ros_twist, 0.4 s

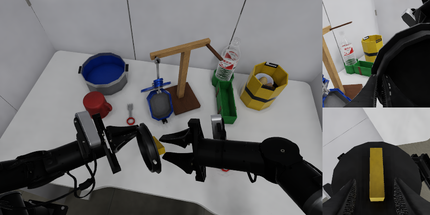R 192 -31 270, 10 92 -39, -55 -27 -79, 40. L 221 56 265, 59 -80 -10, -80 -58 -15, 5. Camera 20 -46 716, 52 9 -85, 17 -98 0

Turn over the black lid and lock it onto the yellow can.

right_twist: {linear: {x: 0.005, y: 0.038, z: -0.019}, angular: {x: 0.00, y: 0.00, z: 0.00}}
right_gripper: {position: 0.040}
left_twist: {linear: {x: 0.000, y: 0.000, z: 0.000}, angular: {x: 0.00, y: 0.00, z: 0.00}}
left_gripper: {position: 0.000}
